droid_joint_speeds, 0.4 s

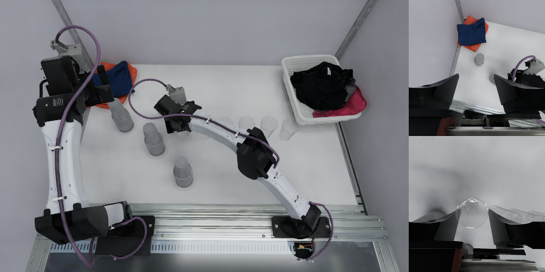R joints 54 146 135 -52 29 34, 385 119 77, 62 3 -79, 18 -98 10, 76. L joints 12 72 88 -52 0 0, 327 379 334, 79 17 -59, 21 -98 0, 89. Camera -150 36 951, 48 0 -88, 1 -100 0

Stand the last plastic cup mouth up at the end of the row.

[0.06, -0.43, -0.21, -0.22, 0.11, 0.16, 0.13, 0.00, 0.00, 0.00, 0.00, 0.00, 0.00, 0.00]
